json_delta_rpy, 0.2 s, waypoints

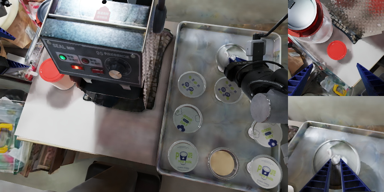R 518 -397 95, 76 20 -62, 26 -97 0, 22. L 363 234 250, 23 -26 -94, -74 -67 0, 103. Camera 186 -174 710, 24 9 -97, 18 -98 -5

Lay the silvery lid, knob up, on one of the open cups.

{"right": {"position": {"x": -1.0, "y": 0.2, "z": -1.2}, "rotation": {"roll": -0.1, "pitch": -0.3, "yaw": 0.0}, "grip": 0.40}, "left": {"position": {"x": -0.1, "y": 0.0, "z": -0.2}, "grip": 1.00}}
